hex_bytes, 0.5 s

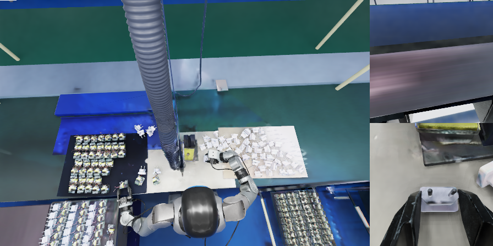R 139 1036 208, -72 69 7, 11 1 99, 35. L -354 1041 45, -25 3 97, -97 -2 -25, 45. Camera 1064, 0 92 40, 100 0 0

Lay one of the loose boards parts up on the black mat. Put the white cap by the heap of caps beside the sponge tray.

80F7F980180E80E7E6FFF7FD80380280E7FF800EDA
